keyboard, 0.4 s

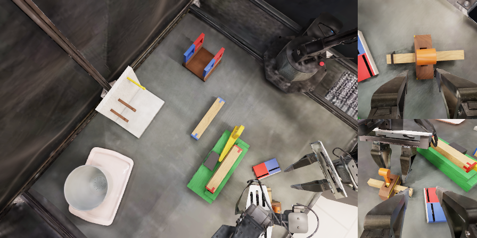R 317 667 -48, -86 41 -32, -35 0 94, 37. L 252 737 -135, 45 89 2, 0 2 -100, 39. Camera 766, 0 98 18, 100 0 0

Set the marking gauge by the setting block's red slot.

R> x1 L> d4 f1 s3
